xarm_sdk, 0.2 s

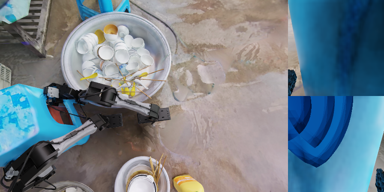R 210 493 282, 15 98 -11, 98 -14 13, 92. L -143 636 292, 59 80 -9, 79 -60 -12, 90. Camera -105 -18 1129, 27 -10 -96, -14 -99 6
right.set_servo_cartesian([210.3, 492.9, 281.8, 130.6, -80.4, 131.1])
right.set_gripper_position(828)
left.set_servo_cartesian([-142.8, 636.5, 292.3, -125.3, -81.2, -1.2])
left.set_gripper_position(815)

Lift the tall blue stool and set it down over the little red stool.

right.set_servo_cartesian([209.6, 484.0, 301.2, 114.8, -81.3, 147.1])
right.set_gripper_position(850)
left.set_servo_cartesian([-146.1, 627.4, 294.7, -132.6, -81.0, 6.2])
left.set_gripper_position(849)
